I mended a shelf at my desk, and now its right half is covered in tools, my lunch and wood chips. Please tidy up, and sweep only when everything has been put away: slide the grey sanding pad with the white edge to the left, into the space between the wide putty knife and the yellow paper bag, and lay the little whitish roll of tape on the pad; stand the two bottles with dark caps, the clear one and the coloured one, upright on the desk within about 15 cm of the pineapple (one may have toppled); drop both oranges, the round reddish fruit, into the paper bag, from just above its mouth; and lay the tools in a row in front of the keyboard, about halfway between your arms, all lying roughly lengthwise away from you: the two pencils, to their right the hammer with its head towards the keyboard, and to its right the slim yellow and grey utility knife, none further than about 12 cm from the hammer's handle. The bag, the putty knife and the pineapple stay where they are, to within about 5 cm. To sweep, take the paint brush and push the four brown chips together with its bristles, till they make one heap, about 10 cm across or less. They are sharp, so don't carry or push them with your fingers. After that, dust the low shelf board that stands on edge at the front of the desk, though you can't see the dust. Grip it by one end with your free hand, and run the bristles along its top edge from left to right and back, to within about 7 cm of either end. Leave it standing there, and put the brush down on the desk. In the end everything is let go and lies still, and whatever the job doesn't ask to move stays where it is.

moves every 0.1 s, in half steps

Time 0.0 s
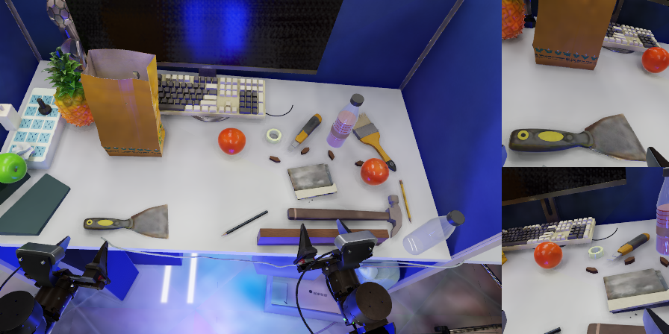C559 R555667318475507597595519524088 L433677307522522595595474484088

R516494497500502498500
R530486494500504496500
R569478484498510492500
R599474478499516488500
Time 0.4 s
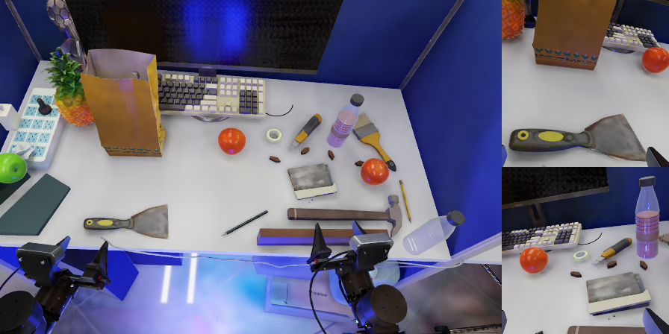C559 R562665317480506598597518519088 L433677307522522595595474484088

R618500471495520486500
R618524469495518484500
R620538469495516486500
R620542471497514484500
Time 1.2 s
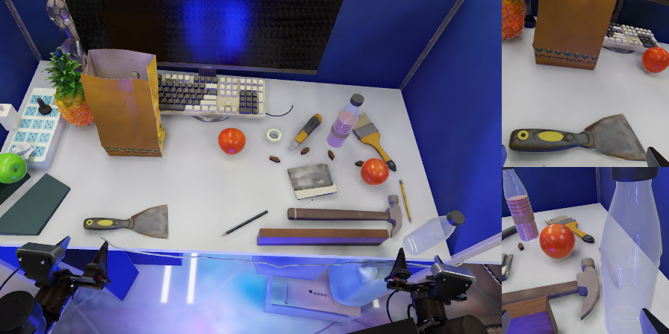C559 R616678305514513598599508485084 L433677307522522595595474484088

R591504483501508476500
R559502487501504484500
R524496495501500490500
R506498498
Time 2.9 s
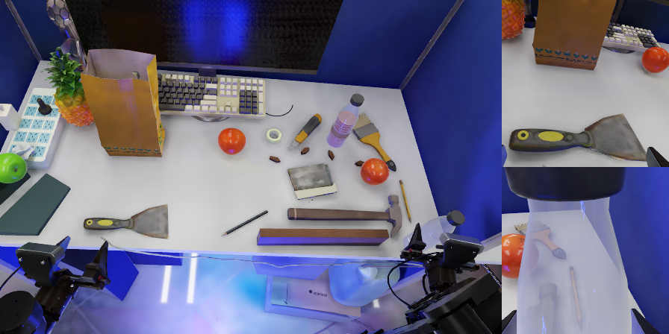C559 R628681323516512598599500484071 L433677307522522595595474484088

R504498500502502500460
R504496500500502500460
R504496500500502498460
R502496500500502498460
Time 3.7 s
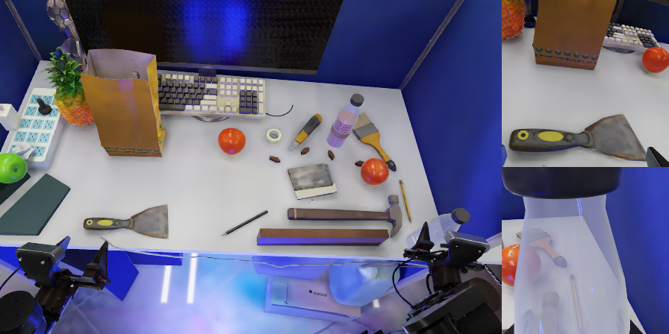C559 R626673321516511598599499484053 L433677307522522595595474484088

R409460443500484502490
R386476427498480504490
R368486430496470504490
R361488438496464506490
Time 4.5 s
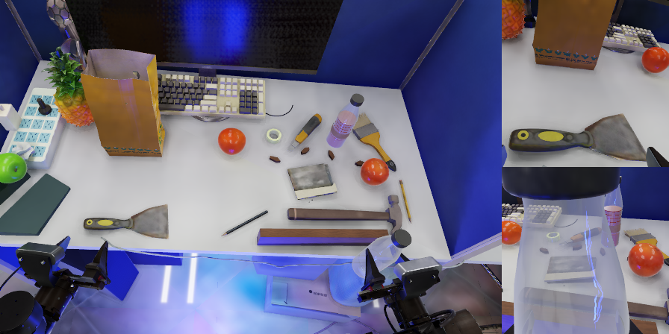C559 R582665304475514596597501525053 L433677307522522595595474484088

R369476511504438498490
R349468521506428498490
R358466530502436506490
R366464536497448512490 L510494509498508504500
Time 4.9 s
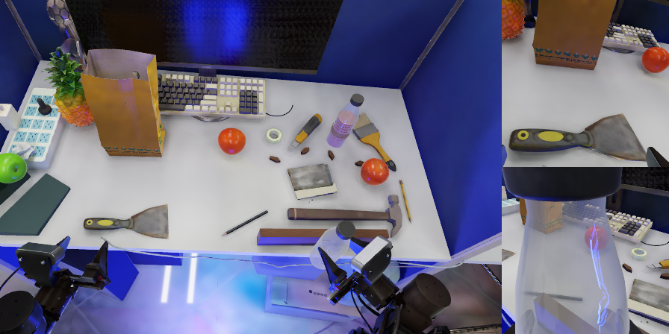C559 R553661307434513574574496567053 L433678307523523595595474484088

R366464538497456510490 L521488517498516508500
R367470543500464504490 L548460543499534516490
R367466545504468502490 L569440562501550522490
R370468561508476502490 L590426577503564526487
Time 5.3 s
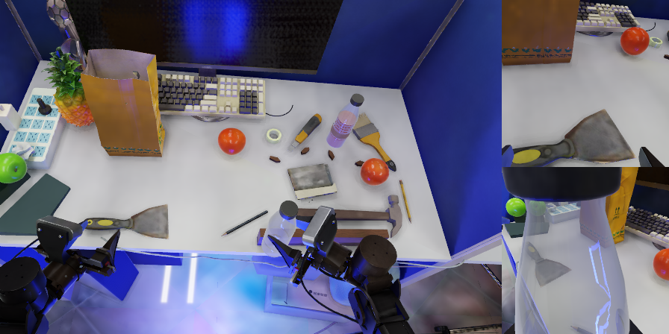C559 R526659314415515550551502586053 L442673316540532586591481464078

R374476573510482505490 L600426580502570530492
R386490594510492505490 L602430578502572528490
R396498604510498505490 L600438574500570528494
R407508613510504505490 L600444570499568524492
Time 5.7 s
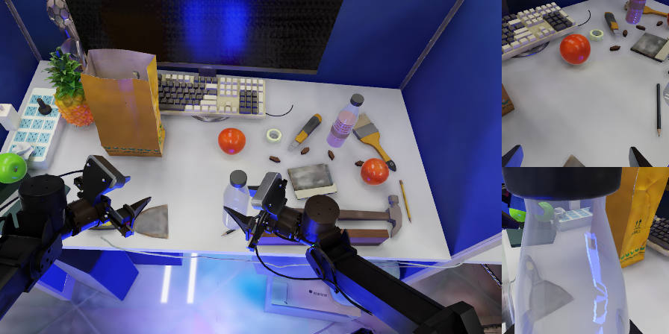C559 R504662331412515544545501589053 L460660333567542562570494429066

R415514617508508504490 L598444568499566520494
R430514608508510504490 L591448561499562516495
R442512599506510504490 L585452555499558512500
R464504570506508504490 L562466534500542508500
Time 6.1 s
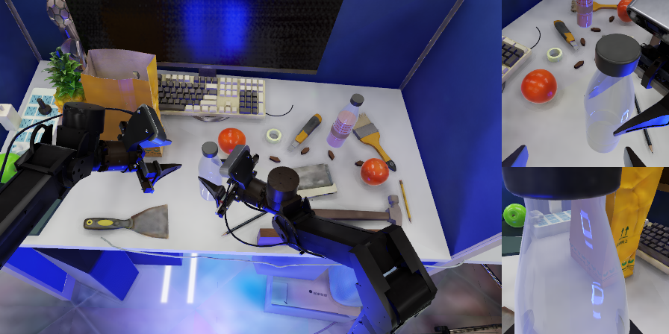C559 R491668350413514548549500587053 L476650347580549535541499409061

R477498547506506504490 L539480514500530506500
R489490521506504504490 L518488501498516502500
R493486510504502504490 L508492494500508500500
R500484504 L504494492
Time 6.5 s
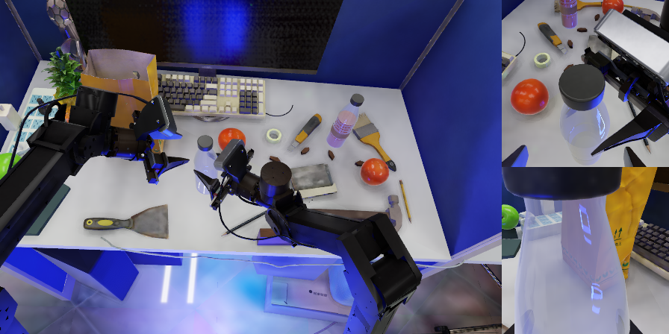C559 R489669354414513549550500587053 L479649349581551528533499406061

R500486504 L504494494
R500488504 L504494494
R500486504 L504494494
R500486504 L504494494
R500486504 L502492494
R500486504 L502494496
R500486504 L502494496
R500486504 L502494496
R500486504 L502494496
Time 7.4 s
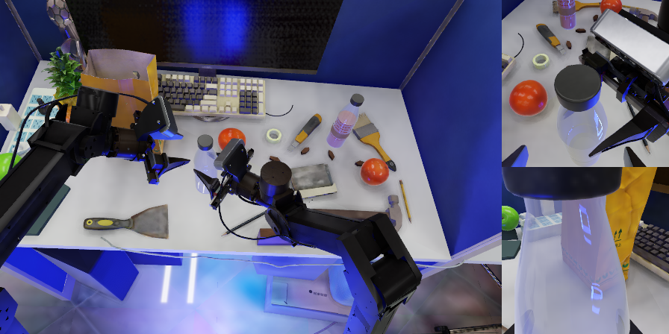C559 R489668354414513549550500587053 L480649348582551528532499405061

R500490502 L502494496
R500492502 L500494496
R500494502 L500496498
R500496502
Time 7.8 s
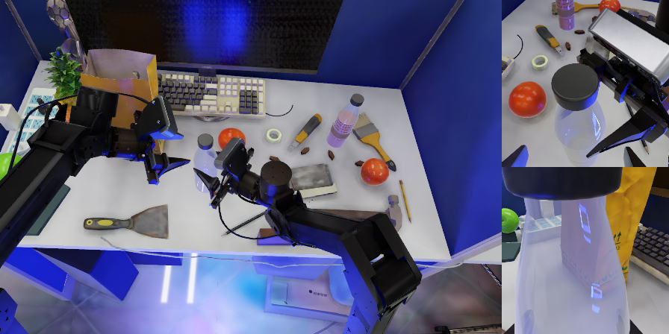C559 R489668354414512550550500586053 L480648348582550527532499405060

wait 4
L512498505
L526496509
L549496517
L563500528
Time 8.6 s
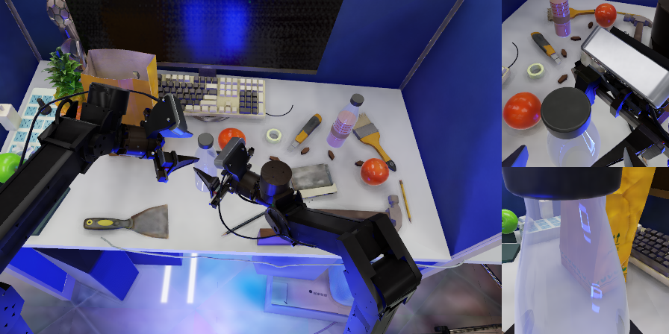C559 R489667354414511550550500586053 L484647349583550526530499405060

L555502527
L541502524
L517502519500494500460
L505502514500496500460
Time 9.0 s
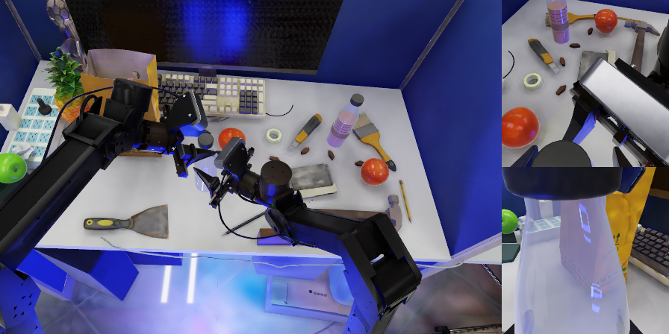C559 R489667354414511550550500587053 L493647352583550526531499405039

L499504510500496502460
L504506500498500500469
L504506500498500500469
L504504500498500500469
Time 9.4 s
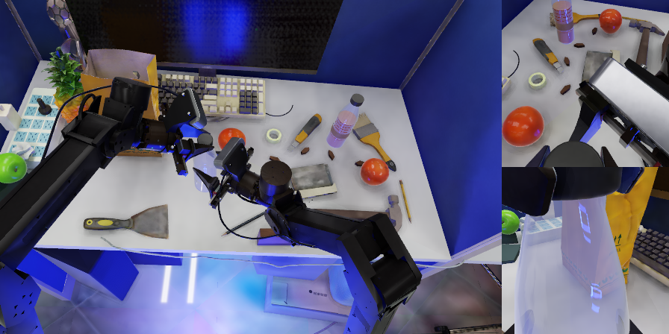C559 R489667354414511550550500587053 L493647353582550527531500405032

R502500500500500500525 L504504500
R502500500500500500525 L504504500
R500500500500500500521 L504504500
L502504502
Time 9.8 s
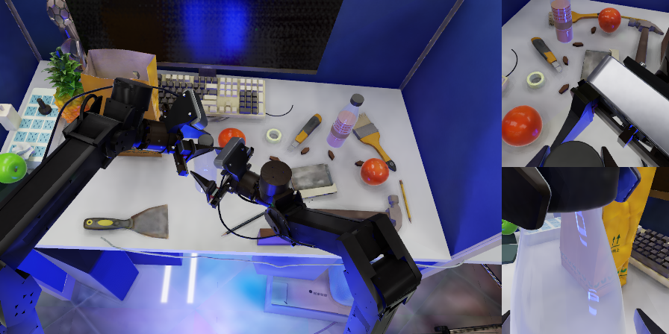C559 R489667354414511550550499586076 L493647352582550527531499405032

hold
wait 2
R515502489
R529502480
R571496476500500498500
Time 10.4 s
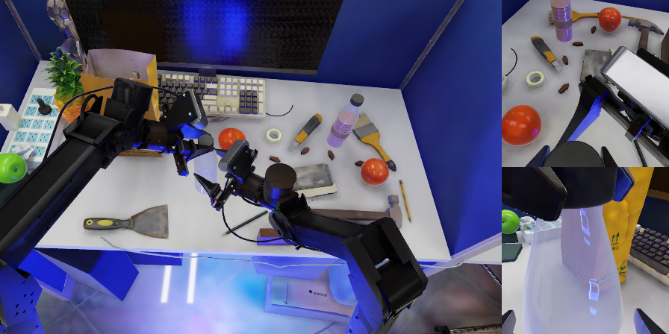C559 R493667352414511550551500586076 L493647353582550526531499405032

R605490478500502498500
R630486507498508496500 L488498497
R630492533496508496500 L476496495
R633504548496510496500 L442488495502492500490
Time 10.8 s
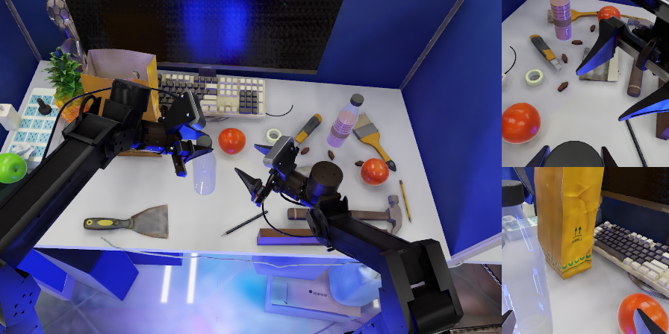C559 R517662356418511556557499582076 L491648352582550527532498405032

R633512550496508496500 L412478495502486500490
R631518550496508498500 L380474495502478500490
R631526552496508498500 L364480492500474500490
R631530550496508498505 L357494484500470502490
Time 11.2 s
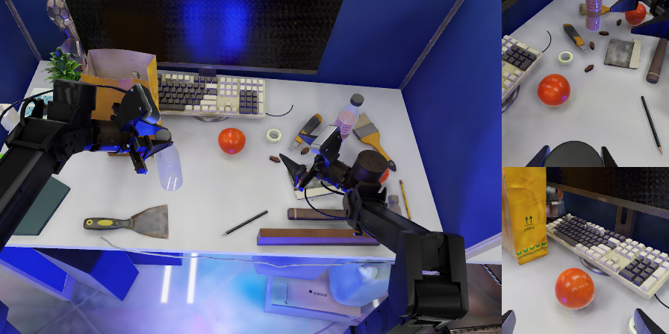C559 R541663366423512563563498578076 L472644352578550538544499410032

R631528550496508500505 L359502476500470502490
R631528550496506500500 L359510470500470500490
R631528550496506500500 L362512468500468500490
R629536549496504502500 L361512470502466500490
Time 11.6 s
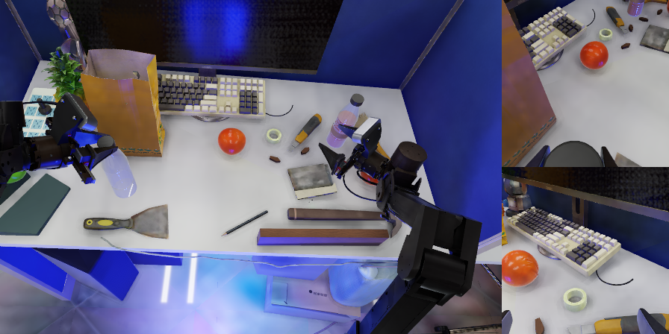C559 R571667378428512569569497572081 L441646347566550555565498424032

R627544549496504502500 L361510470502466500490
R620552545 L370514505502468500490
R612550540498500502500 L380520537502470500490
R577542526 L421526588502482502490
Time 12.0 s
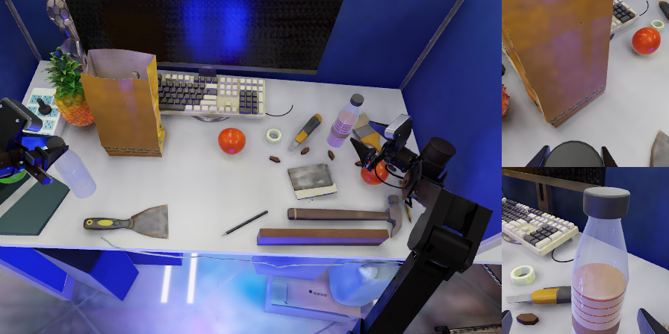C559 R594674388431511572572497570081 L417650350553550568579498439032

R549534515 L453522622502492502490
R518518505 L478522639
R500512498496496504500 L488522638
R494510496 L491526620
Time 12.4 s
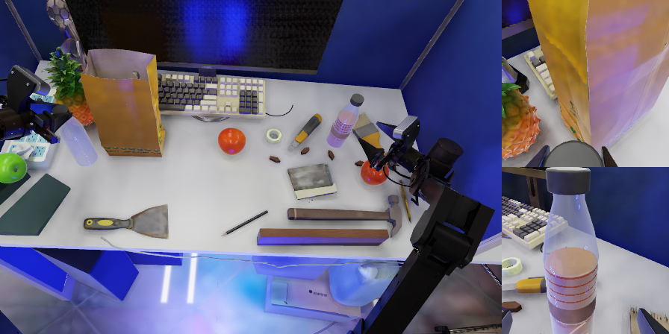C559 R599676390431511572572497570081 L413654373553550569580499440032

R494510496 L492528602500498502490
R494510496 L490526570
R494510496 L491524546
R496510496 L495514524
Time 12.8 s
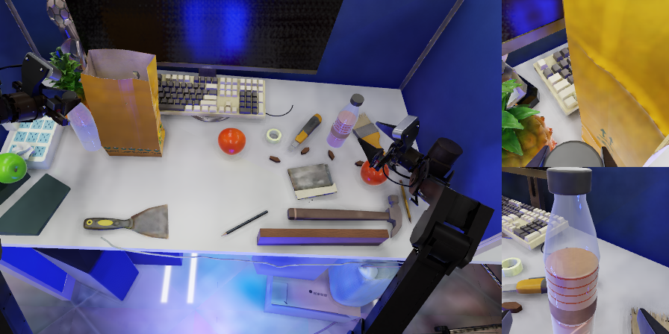C559 R599676390431511571572497570081 L412660388553550569580499440032

R496510496 L495510514
R496508496 L496508506498498502527
R496508496 L496508504498498502527
R496508496 L490498491498498502523
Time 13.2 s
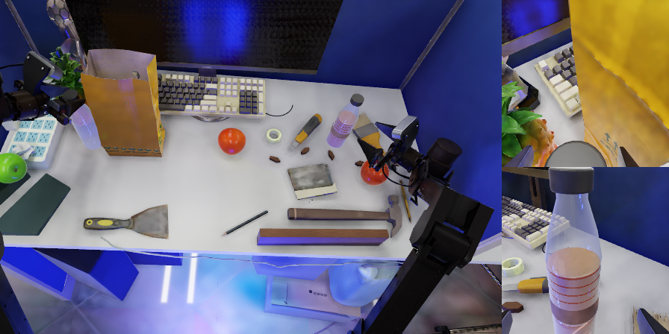C559 R598677390430511571571498570081 L412661390553549569580499440055

R496508496 L483484481498498502505
R496508496 L469456452
R496506496 L458430429500496502500
R496506498 L478432397504488500500
